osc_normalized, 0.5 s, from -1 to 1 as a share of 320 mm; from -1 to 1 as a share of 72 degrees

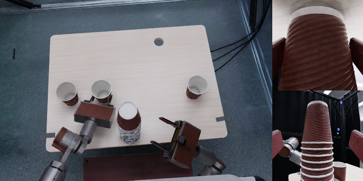R 283 -77 228, 36 79 50, 91 -42 0, 83. L 494 141 41, 84 -21 -51, 25 97 0, 70. Camera 66 16 1169, 37 -2 -93, -6 -100 0

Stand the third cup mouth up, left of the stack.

[0.013, 0.028, 0.026, 0.000, 0.000, 0.000, -1.00, -0.002, -0.002, -0.015, 0.001, 0.003, -0.001, -1.00]
